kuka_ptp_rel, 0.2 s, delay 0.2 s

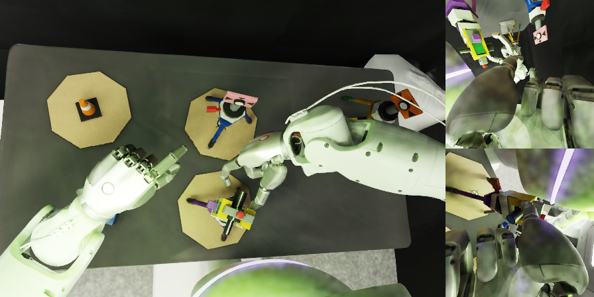R joints 121 -31 -39 101 -39 31 5, 317 -8 219, -69 17 -70, -69 -45 57, 68, tips -59 -50 202, -58 -131 201, -29 -73 101, -9 -77 96, 11 -85 87. L joints 27 -81 48 120 -109 -37 16, 393 136 303, 45 -74 -50, 55 -21 81, 30, tips -45 77 196, -45 115 195, -23 80 98, -2 81 92, 15 86 84. Camera 324 163 857, 14 -20 -97, -11 -98 19

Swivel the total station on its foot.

R: PTP_REL {A1 0.56, A2 -1.34, A3 -0.39, A4 2.04, A5 1.55, A6 -1.72, A7 -2.17}
R: GRIP(69.6)
L: GRIP(31.8)
